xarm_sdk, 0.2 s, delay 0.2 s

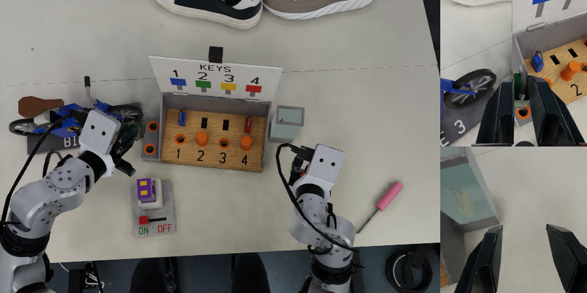R 311 -230 86, 77 -24 -59, -34 -94 -6, 39. L 358 107 156, 72 -44 -53, -52 -86 1, 12. Camera 133 -46 835, 27 -1 -96, -3 -100 0
right.set_servo_cartesian([310.7, -230.2, 86.0, -173.8, -53.4, -24.9])
right.set_gripper_position(407)
left.set_servo_cartesian([357.6, 106.5, 156.5, 178.4, -57.8, -29.8])
left.set_gripper_position(121)

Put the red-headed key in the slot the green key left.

right.set_servo_cartesian([293.9, -282.3, 70.1, -173.9, -48.0, -31.7])
right.set_gripper_position(419)
left.set_servo_cartesian([372.7, 65.3, 163.1, 177.4, -58.7, -23.0])
left.set_gripper_position(0)
